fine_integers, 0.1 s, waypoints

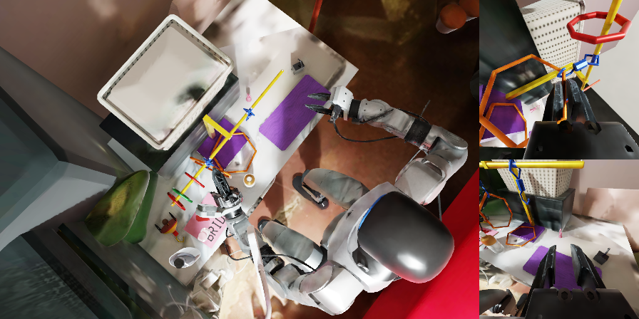R 282 -213 146, 88 36 -32, 37 -93 -1, 20. L 360 92 154, 82 -44 37, -46 -13 88, 6. Camera 246 141 1170, 8 -11 -99, -78 -63 0
28232,-21262,14579,-23403,-4439,-16752,2025,35966,9178,15428,12027,4603,12310,558

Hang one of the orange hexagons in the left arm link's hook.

28229,-21218,14582,-23438,-4496,-16706,2044,35888,9034,15159,11977,4577,12368,0
